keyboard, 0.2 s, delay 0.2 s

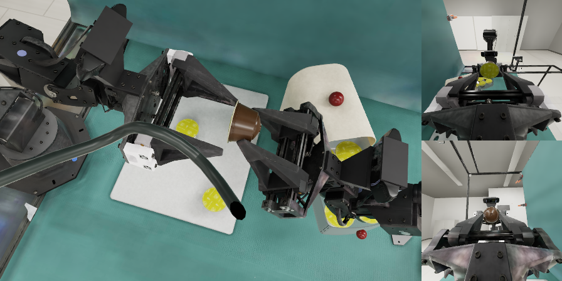R 51 368 203, -73 -64 22, 28 0 96, 41. L 13 368 210, 96 3 -29, -29 0 -96, 65. Camera 737, 0 89 45, 100 0 0

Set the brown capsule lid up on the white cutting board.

R> x10 L> d2 s1
